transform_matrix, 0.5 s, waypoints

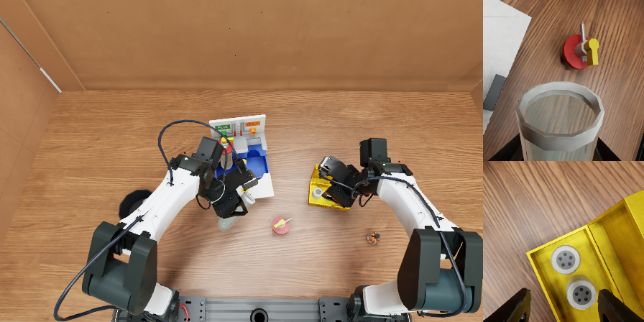R 322 -201 94, 25 36 -90, 82 -57 0, 48. L 254 59 132, -8 -58 -81, -84 -40 37, 38. Camera -18 47 923, 46 1 -89, 1 -100 -1
right matrix: 0.513 0.822 0.247 0.322 0.739 -0.570 0.361 -0.201 0.437 -0.003 -0.899 0.094; gripper: 0.048
left matrix: 0.540 -0.838 -0.085 0.254 -0.710 -0.399 -0.580 0.059 0.452 0.374 -0.810 0.132; gripper: 0.038

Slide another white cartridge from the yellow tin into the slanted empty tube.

right gripper: 0.047
left matrix: 0.438 -0.894 -0.100 0.259 -0.707 -0.274 -0.652 0.040 0.555 0.356 -0.752 0.146; gripper: 0.028
